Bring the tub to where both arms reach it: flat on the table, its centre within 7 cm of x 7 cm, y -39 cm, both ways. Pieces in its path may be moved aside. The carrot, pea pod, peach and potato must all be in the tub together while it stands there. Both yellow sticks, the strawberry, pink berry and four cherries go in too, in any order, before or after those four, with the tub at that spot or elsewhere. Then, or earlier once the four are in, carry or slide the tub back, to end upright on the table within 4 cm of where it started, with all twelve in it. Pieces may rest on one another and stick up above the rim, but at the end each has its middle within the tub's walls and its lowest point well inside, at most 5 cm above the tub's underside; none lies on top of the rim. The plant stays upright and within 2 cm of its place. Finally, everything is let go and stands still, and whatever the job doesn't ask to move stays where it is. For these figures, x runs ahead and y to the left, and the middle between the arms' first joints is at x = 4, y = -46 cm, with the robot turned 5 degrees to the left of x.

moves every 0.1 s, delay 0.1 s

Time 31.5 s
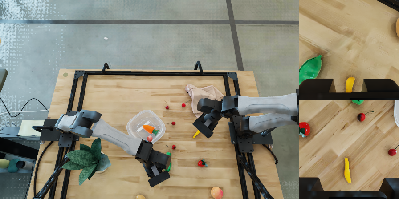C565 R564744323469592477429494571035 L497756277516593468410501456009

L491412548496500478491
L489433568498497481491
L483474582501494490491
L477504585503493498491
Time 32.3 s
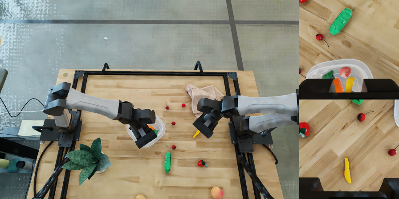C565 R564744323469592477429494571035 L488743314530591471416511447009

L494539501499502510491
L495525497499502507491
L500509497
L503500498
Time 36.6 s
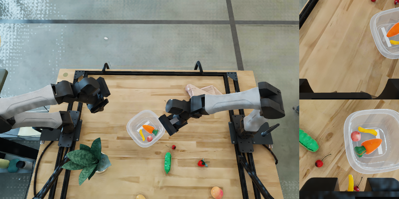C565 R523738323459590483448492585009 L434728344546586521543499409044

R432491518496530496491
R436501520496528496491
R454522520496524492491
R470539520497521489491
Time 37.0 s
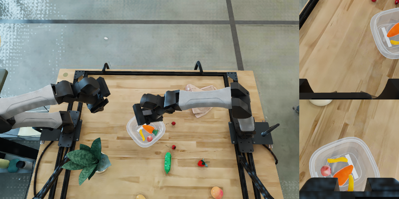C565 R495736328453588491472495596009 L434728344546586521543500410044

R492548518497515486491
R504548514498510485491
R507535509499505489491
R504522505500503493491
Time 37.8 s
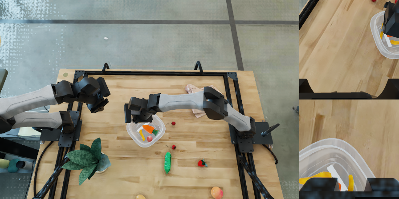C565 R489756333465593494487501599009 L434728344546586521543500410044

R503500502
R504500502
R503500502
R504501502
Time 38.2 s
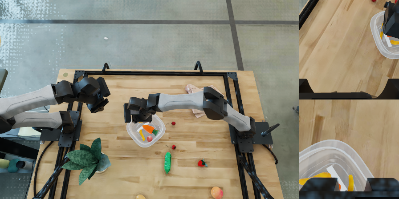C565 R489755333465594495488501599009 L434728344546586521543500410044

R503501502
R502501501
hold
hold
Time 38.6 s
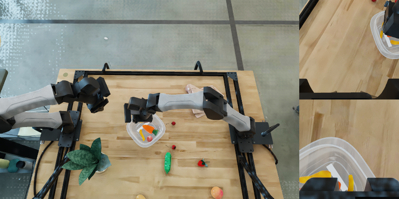C565 R490755333467594495488501599009 L434728344546586521543500410044

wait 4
R499500500500500501514
R499500500500500501510
R499500500500500501509
R499500500500500501495
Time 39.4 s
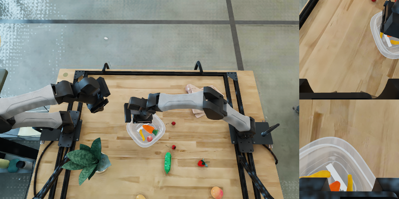C565 R490756334467594495488501599020 L434728344546586521542500409044

hold
hold
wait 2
R500478496501496505500
R500456492501492509500
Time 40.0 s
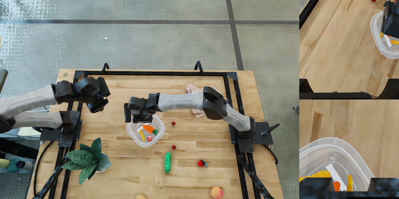C565 R490756334467594495488501599017 L434728344546586521542500409044

R507437480503481513500
R508416469504471518500
R514419456504460519500
R518433444503452518500
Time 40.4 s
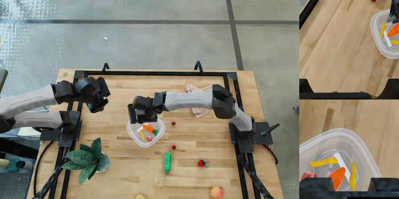C565 R496745331463593494476497597017 L434728344546586521542500409044

R526460439502448514513
R532479440502447510513
R534490441501447509519
R534490441500447511512
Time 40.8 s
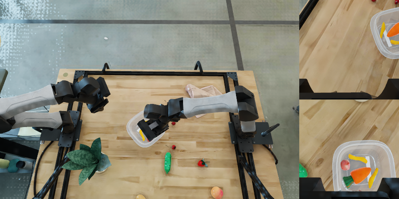C565 R505736315462590479436490576034 L434728344546586521542500409044

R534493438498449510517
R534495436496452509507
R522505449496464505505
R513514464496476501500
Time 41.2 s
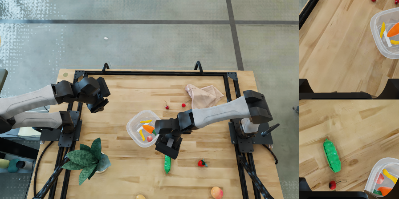C565 R518740298474590465409490540054 L434728344546586521542500409044

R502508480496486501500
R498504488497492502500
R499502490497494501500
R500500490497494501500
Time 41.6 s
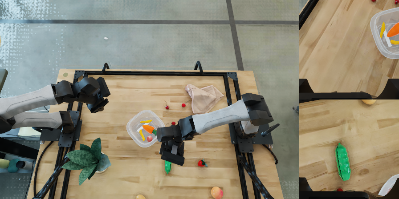C565 R520743293479590461405490529053 L434728344546586521542500409044

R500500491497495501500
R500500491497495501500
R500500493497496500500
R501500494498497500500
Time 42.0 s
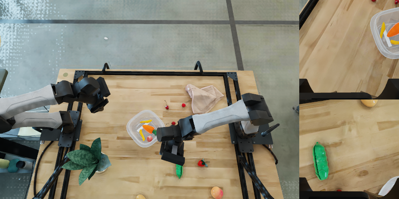C565 R519742292478589460404489527053 L434728344546586521542500409044

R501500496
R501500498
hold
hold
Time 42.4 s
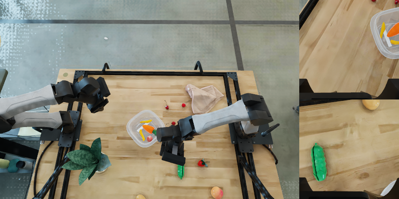C565 R520742291479588458404489525053 L434728344546586521542500409044

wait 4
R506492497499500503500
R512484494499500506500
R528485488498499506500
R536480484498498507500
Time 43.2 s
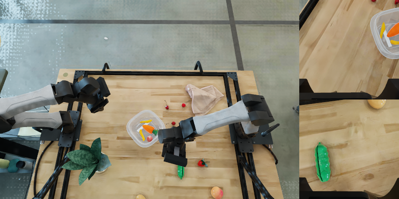C565 R524744290481589457403491523053 L434728344546586521542500409044

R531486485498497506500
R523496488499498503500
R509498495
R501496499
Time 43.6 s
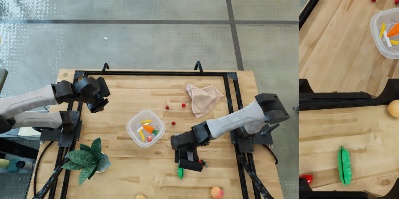C565 R535744285484588456402490517053 L434728344546586521542500409044

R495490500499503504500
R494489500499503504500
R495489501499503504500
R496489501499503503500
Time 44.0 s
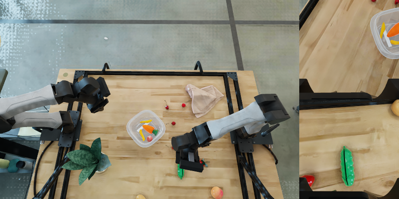C565 R536745284484588456402490517053 L434728344546586521542500409044

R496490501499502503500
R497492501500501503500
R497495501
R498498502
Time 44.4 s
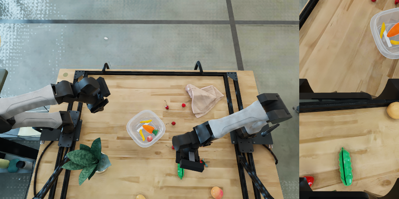C565 R535743284481587455402488518053 L434728344546586521542500409044

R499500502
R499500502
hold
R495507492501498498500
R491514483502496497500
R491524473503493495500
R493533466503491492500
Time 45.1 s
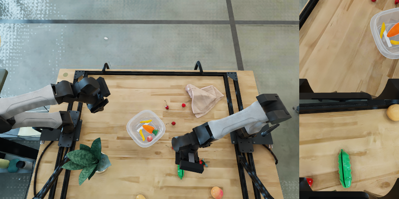C565 R534744282482587455402489516053 L434728344546586521542500409044

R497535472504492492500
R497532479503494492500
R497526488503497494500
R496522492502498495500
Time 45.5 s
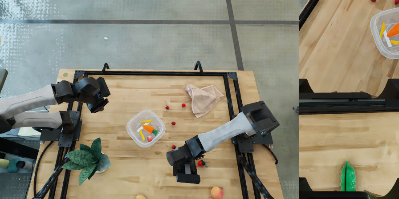C565 R534753273493590456400496508053 L434728344546586521542500409044

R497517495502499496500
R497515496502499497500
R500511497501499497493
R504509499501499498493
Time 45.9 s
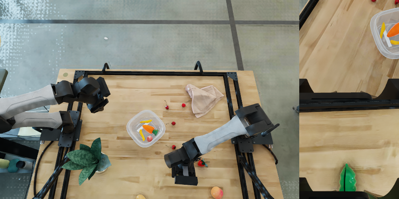C565 R534756273496590457400499507050 L434728344546586521542500409044

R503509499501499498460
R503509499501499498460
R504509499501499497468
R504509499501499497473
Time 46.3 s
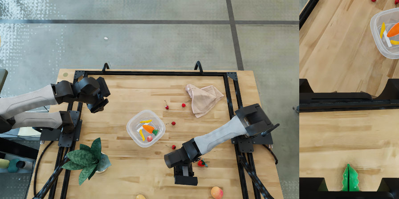C565 R533756272496590457400498507027 L434728344546586521542500409044

R504509499501499497473
R504509499501499497473
R503489504500502501490
R503469509498504505490
R488450524497512507490
R473433538496520510490
R455443556498529505490
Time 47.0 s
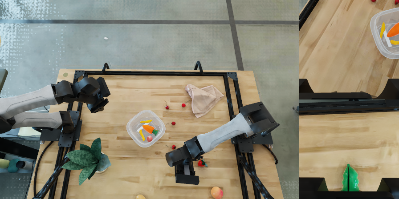C565 R533750275491589456401496511027 L434728344546586521542500409044

R446459566500534500490
R445473571501535495490
R450488573501535490490
R454498574500534488490
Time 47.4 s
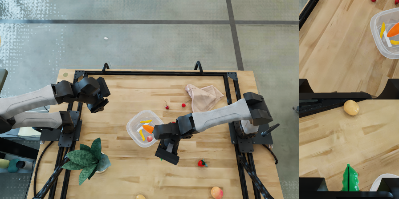C565 R511736295470587460411490544027 L434728344546586521542500409044

R455500574499533489490
R457507572499529491490
R460515569499526493490
R475526553499519492490
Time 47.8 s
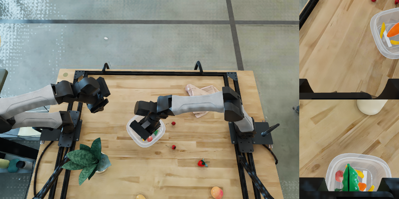C565 R492737319463588470429494570027 L434728344546586521542500409044

R488533538499514490490
R499529520499508491490
R501522508499504493490
R503509503499502495490
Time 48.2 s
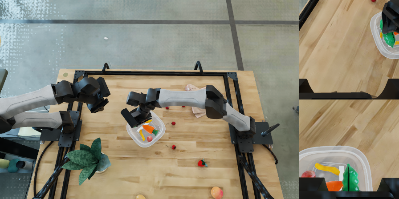C565 R485748331464590475439498580027 L434728344546586521542500409044

R501499503
R502495503
R504495503
R505497503
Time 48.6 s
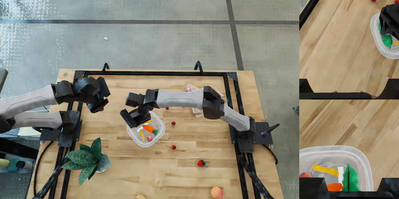C565 R484750332465590475440499580027 L434728344546586521542500409044

R505497502
R504498502
R504500501
R503501501
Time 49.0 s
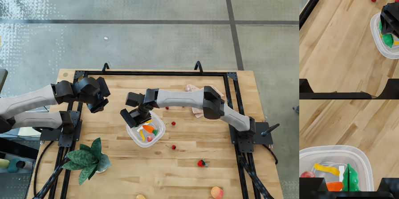C565 R485749331466591474440500580027 L434728344546586521542500409044

hold
hold
hold
hold
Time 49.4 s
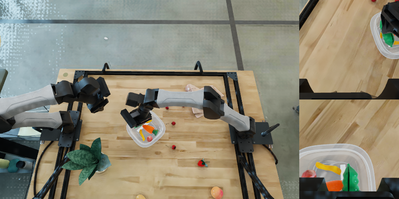C565 R486749331467591474440501580027 L434728344546586521542500409044

hold
R499500501500500501514
R499500501500500501510
R499500501500500501510
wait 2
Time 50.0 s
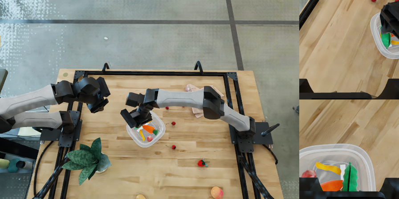C565 R486749331467591474440501580036 L434728344546586521542500409044

hold
hold
R500476498501500505500
R501451494501500510500
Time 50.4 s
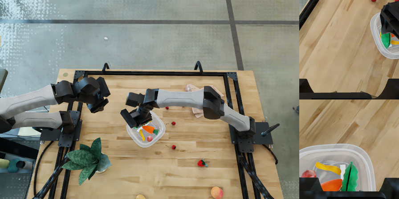C565 R486749331467591474440501580036 L434728344546586521542500409044

R509429486502502513500
R513406480502504517500
R526410467501506516500
R539429453500506512500
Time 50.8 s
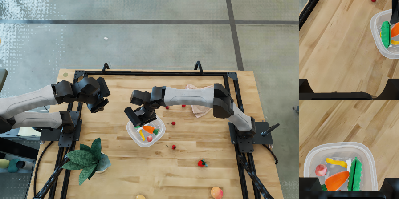C565 R491736329462589476443498582036 L434728344546586521542500409044

R555463443499506504500
R562489440498506499500
R564501443498507498500
R563501445498508500500
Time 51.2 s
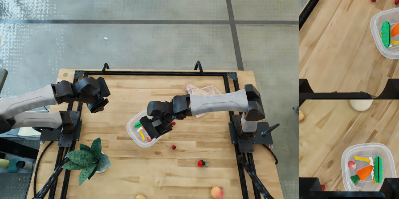C565 R510726310460589476445498583036 L434728344546586521542500409044

R560495446497507504510
R557491445496506508510
R556492444494504510514
R557495443493502510508
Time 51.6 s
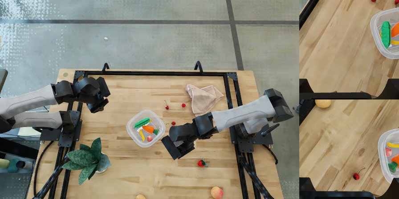C565 R533730291463590476446501584048 L434728344546586521542500409044

R558498443492499509516
R558499443490497508509
R559500443490493507514
R560500443490490506506
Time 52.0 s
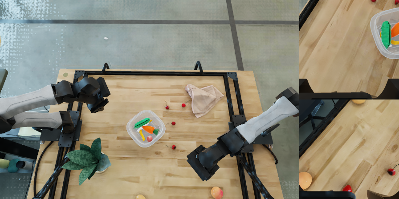C565 R555732272462587468439502579067 L434728344546586521542500409044

R560507445494487502505
R559514449497485499500
R540514462499490499500
R524514474501494498500
